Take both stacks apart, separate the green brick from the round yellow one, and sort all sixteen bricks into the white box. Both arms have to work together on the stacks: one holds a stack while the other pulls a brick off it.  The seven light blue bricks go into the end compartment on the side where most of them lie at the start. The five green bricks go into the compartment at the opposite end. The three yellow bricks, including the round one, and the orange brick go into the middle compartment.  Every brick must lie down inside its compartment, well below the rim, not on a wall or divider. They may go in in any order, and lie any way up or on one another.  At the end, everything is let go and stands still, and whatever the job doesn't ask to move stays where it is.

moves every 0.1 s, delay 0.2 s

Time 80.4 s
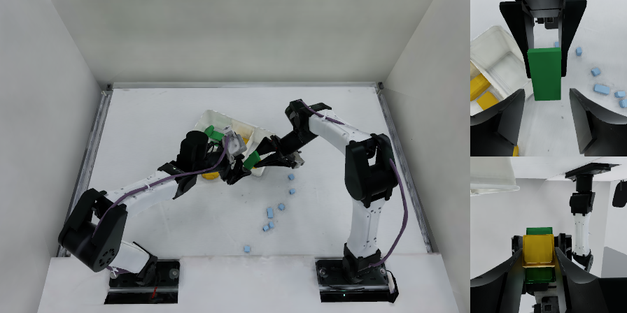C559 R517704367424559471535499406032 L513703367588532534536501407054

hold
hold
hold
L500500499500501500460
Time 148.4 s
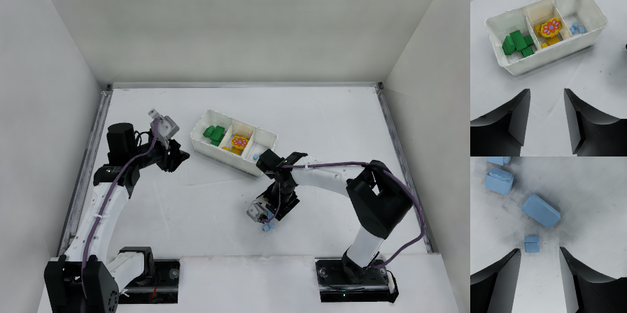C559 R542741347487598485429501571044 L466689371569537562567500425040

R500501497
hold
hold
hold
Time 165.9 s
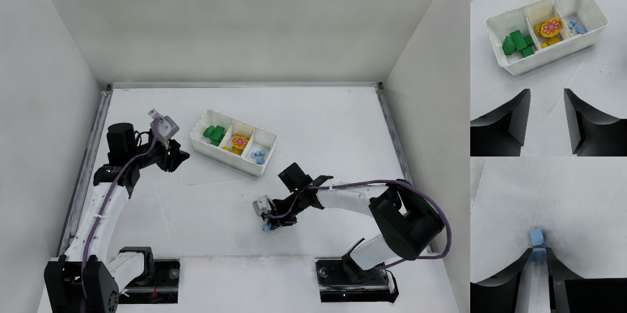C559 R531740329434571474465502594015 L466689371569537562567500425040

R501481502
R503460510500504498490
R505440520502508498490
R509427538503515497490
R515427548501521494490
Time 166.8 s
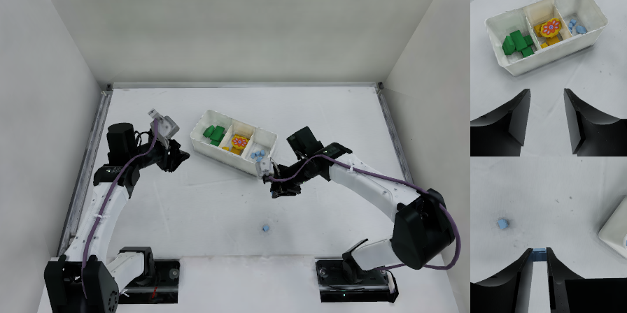C559 R531712348431572490482497598015 L466689371569537562567500425040

R479499582497535494490
R474499589500535496490
R472500589503535499490
R472502587504534500490
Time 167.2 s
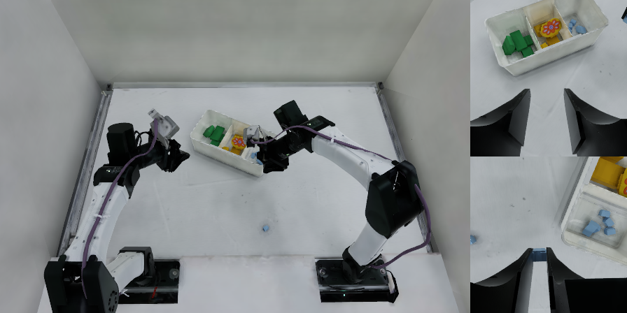C559 R525712368437578502509505599015 L466689371569537562567500425040

R482517561504526501490
R491530539504518501490
R498540521504511501490
R500546514505508501490
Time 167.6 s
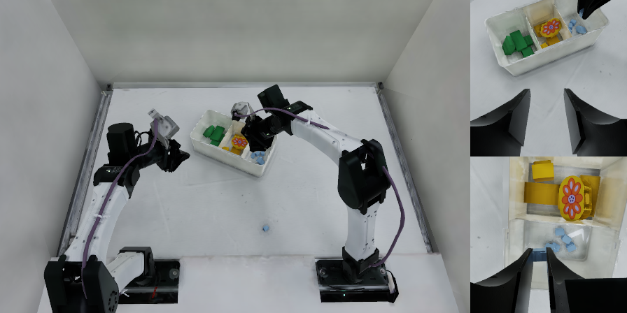C559 R517717389441579517534505594015 L466689371569537562567500425040

R499543513505506501490
R499537514505505501490
R498518516506505502490
R497505516507505502490
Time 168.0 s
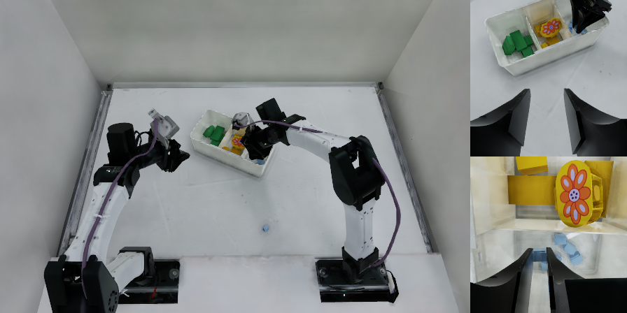C559 R517732389443580518538506592015 L466689371569537562567500425040

R498498513506504502490
R499497510505504501490
R502498508504504500490
R502499507503504500490
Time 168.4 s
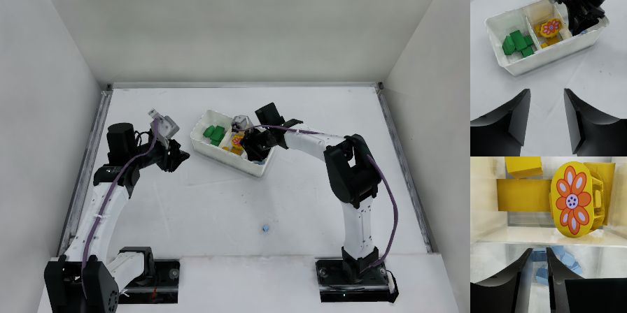C559 R516735391441578521538504592015 L466689371569537562567500425040

R502498506503504500490
R501497505502503500490
R500496503
R500496502
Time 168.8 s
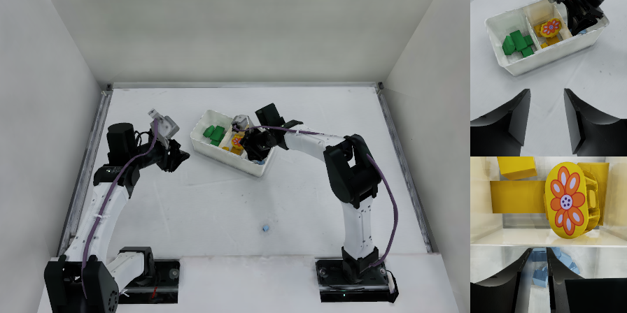C559 R516736392442578524541502591015 L466689371569537562567500425040

R500496501
R500497500
R500496500
R499497500
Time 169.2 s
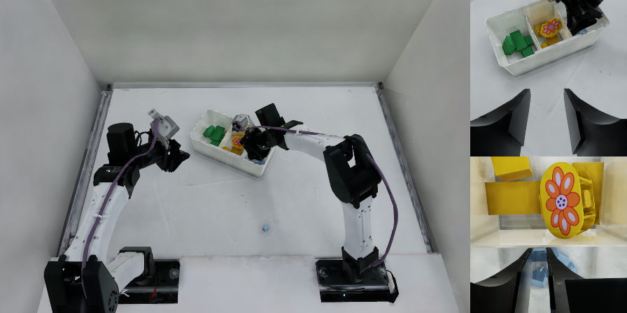C559 R517736393443578525542502591015 L466689371569537562567500425040

R499497500
R500497500
R500497500
R500497500
R499497500
R500497500
R500497500501500501531
R500497500501500501531
R499497500501499501528
hold
R500502499
R500503499
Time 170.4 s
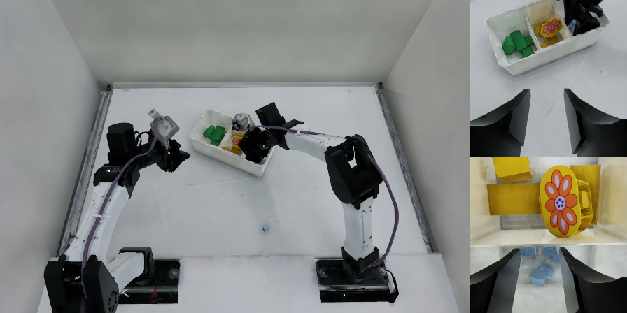C559 R516734393442577526542501591045 L466689371569537562567500425040

R500503499
R499492499
R499481500
R498456500
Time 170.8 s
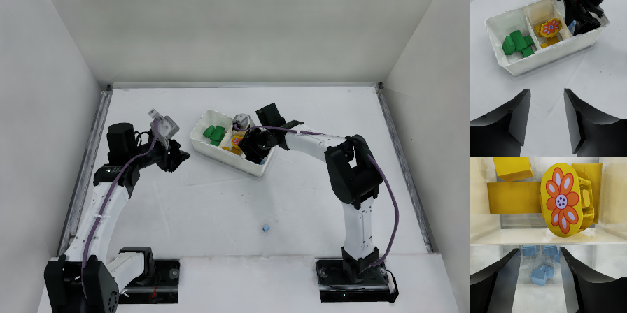C559 R517735393442578525542501591045 L466689371569537562567500425040

R498433501
R499420490497503499500
R502420475493507497500
R510453441484516492500
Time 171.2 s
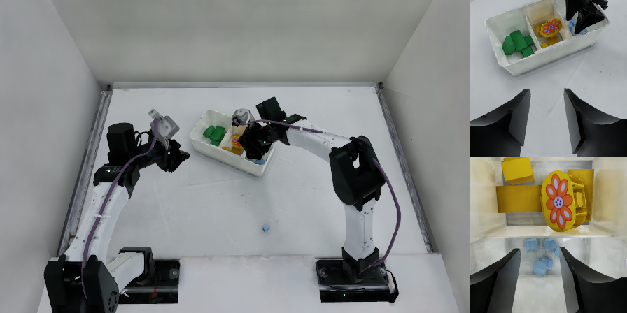C559 R516725394442577526542501591045 L466689371569537562567500425040

R514485416477523488500
R516509400475529484500
R520521397475534482500
R523525405481538482500
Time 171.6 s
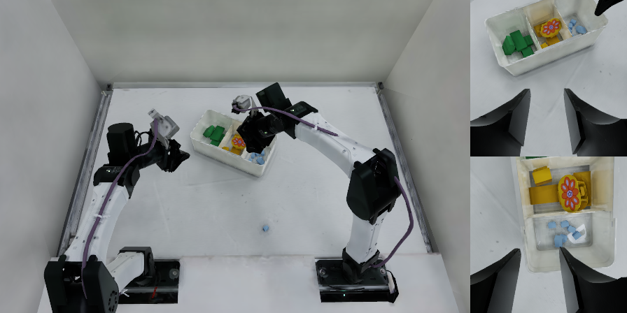C559 R516706380446580527551506586045 L466689371569537562567500425040

R525526411487541483500
R528536418493542484500
R528544425498542486500
R526554447502537488500
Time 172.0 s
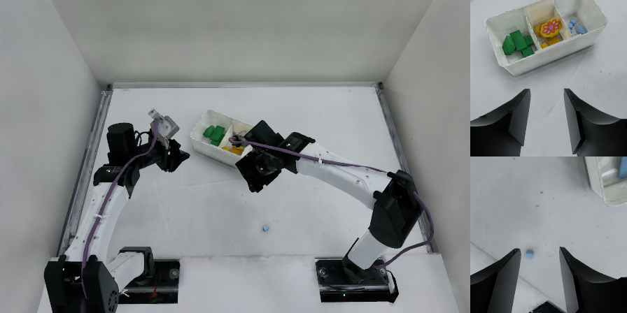C559 R521712344467591523575511565045 L466689371569537562567500425040

R520558466505532492500
R510549491507524496500
R502538504507516499500
R496528511507510500500
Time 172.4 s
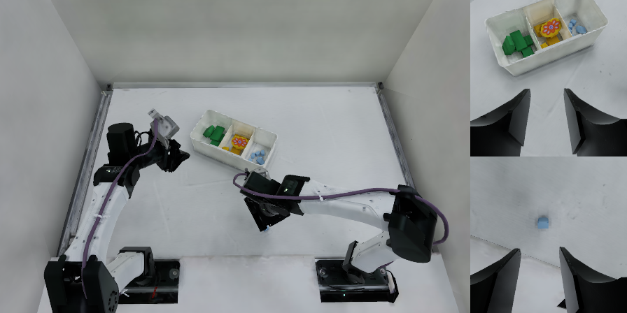C559 R529729326485595528590502543045 L466689371569537562567500425040

R496527510505506499500
R500529507504505497500
R502530505503504496500
R503522505503503496500
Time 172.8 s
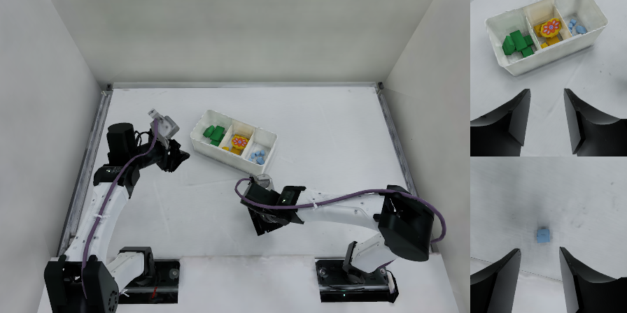C559 R527734327483593532593504538045 L466689371569537562567500425040

R503516505503502496500
R504510504503502495500
R505509504502502495500
R507509503502502494500
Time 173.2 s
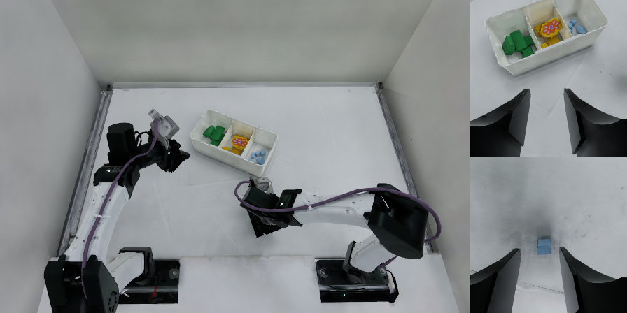C559 R527739328482593533593505537045 L466689371569537562567500425040

R507509502502502494500
R507508501501502494500
R505505501501501496500
R503502500
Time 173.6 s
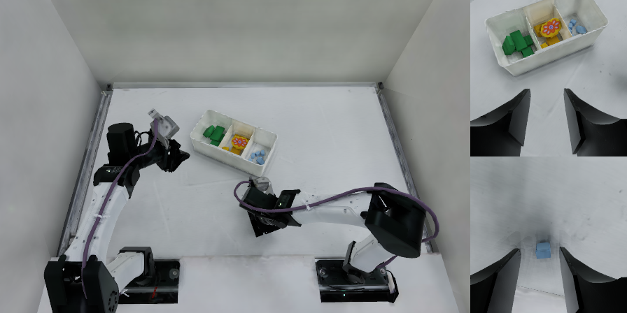C559 R527740329484593534593503536045 L466689371569537562567500425040

R502500500
R502500499
R501500498
R501500498
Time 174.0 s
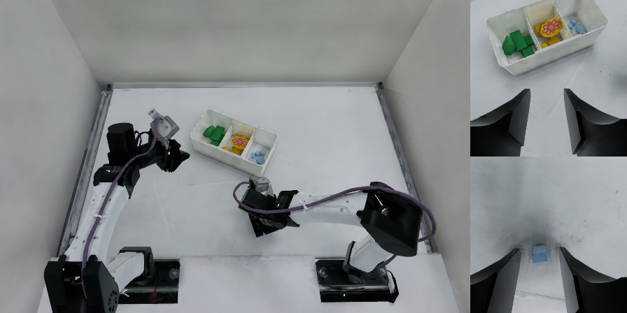C559 R528741329487593535594500535045 L466689371569537562567500425040

hold
hold
hold
hold
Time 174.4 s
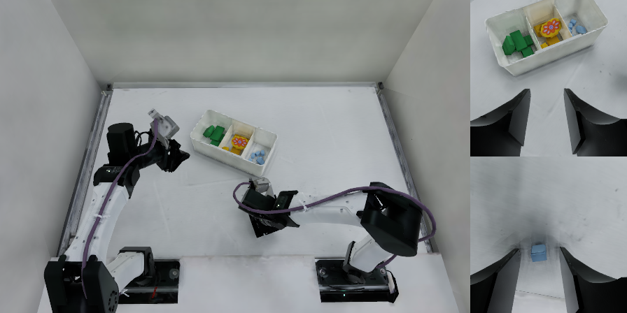C559 R528741329487593535594500535045 L466689371569537562567500425040

hold
R499499500500500500460
R499499499500500500460
R499499499500500500468
R500500500500500500486
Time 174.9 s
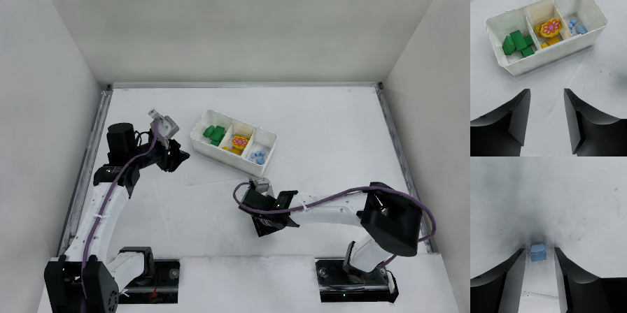C559 R528741329487593535594500535024 L466689371569537562567500425040

R500500500500500500487
R500500500500500500487
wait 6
R500491500
R500481500
R498461510499496499490
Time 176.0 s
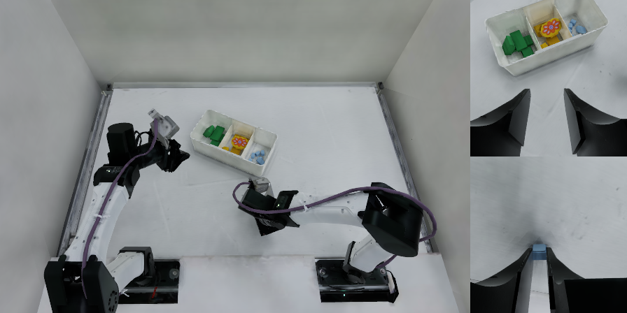C559 R528740328487593535594500535015 L466689371569537562567500425040

R494440522499492499490
R490426541498485499490
R496425552495479496490
R502433557493472492490
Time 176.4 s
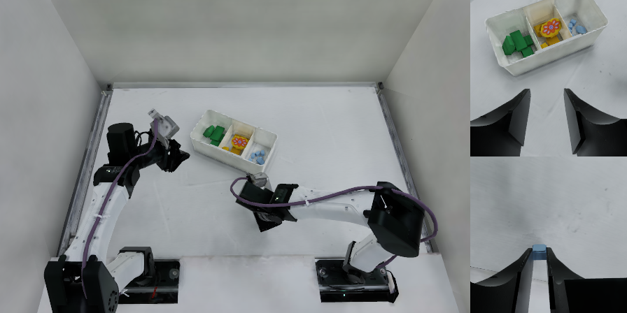C559 R525728333486593534592499539015 L466689371569537562567500425040

R505445557490467489490
R505461560490462489490
R504470564490460492490
R503491568491459495490
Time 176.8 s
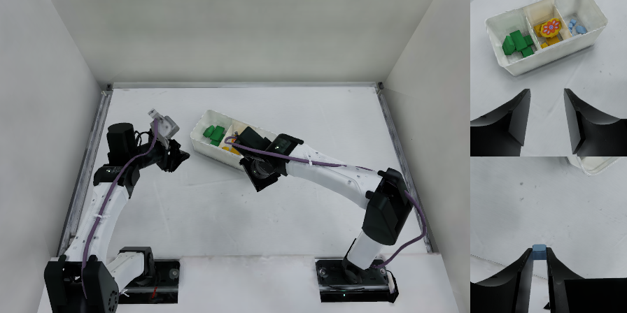C559 R522707356484594529583497556015 L466689371569537562567500425040

R501508570492460498490
R500526565494462500490
R498534560495465502490
R498540538497473503490
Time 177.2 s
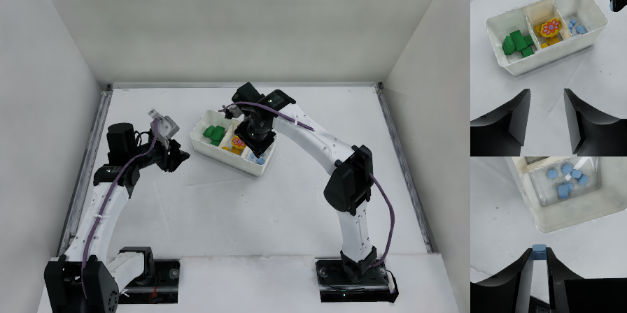C559 R522706378482596519565497576015 L466689371569537562567500425040

R498542519499481504490
R499545503500488504490
R496544503502492506490
R491528510506495509490
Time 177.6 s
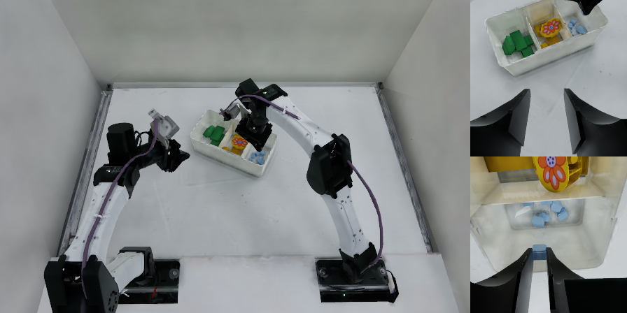C559 R525726388484599506546503589014 L466689371569537562567500425040

R487515515509496511490
R487499517509497511490
R488490515508497510490
R490483513507497509490
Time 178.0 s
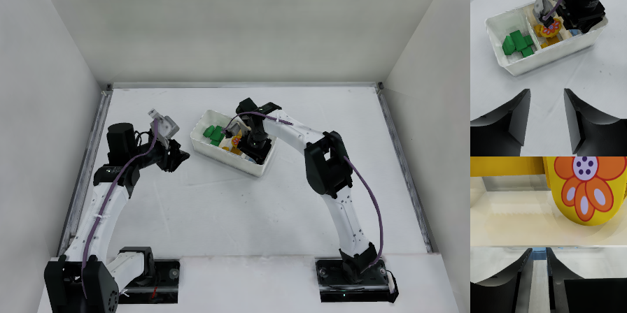C559 R526739387484599504544503590014 L466689371569537562567500425040

R492482510505498508490
R494482507504498508490
R495482506503498507490
R495484505503498506490
